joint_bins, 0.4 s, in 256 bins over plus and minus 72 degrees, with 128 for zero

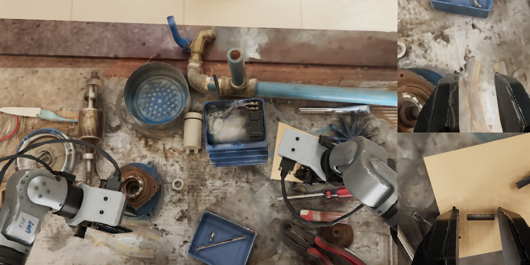R joints -73 -60 56 -8 46 61 43, 300 -104 14, 13 38 -92, 94 -34 -1, 27. L joints -48 110 -48 -10 -55 -9 -82, 182 185 92, -15 -66 -74, -98 17 5, 23. Camera 109 7 862, 28 9 -96, 5 -100 -8

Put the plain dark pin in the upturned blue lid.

129 128 128 129 127 127 128 77 128 128 128 128 128 128 128 70
